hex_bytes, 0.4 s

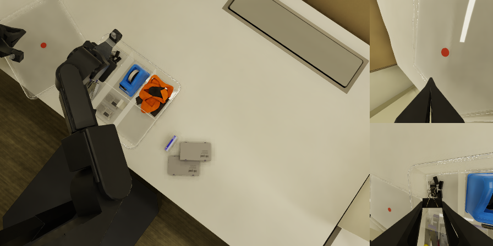R -248 768 290, -3 91 41, 73 30 -61, 39. L -515 779 386, 42 71 56, -43 70 -57, 0. Camera 832, 0 99 12, 100 0 0

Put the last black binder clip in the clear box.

7FF802802800800800B75800800800800800800FFF
